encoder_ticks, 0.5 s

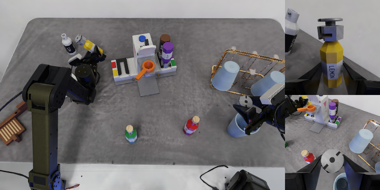R joints -29 50 53 -60 -46 -50, 233 -289 223, 64 46 -62, 58 -81 0, 39. L joints -10 137 61 78 -13 -33, 568 244 69, 100 6 0, 5 -83 55, 40. Camera -1 -3 726, 46 2 -89, 2 -100 -1
1721,2617,2651,1362,1526,1478,39,1935,3607,2742,2940,1906,1670,40

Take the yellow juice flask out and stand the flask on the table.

1721,2617,2651,1362,1526,1478,0,1971,3650,2821,2904,1859,2042,0
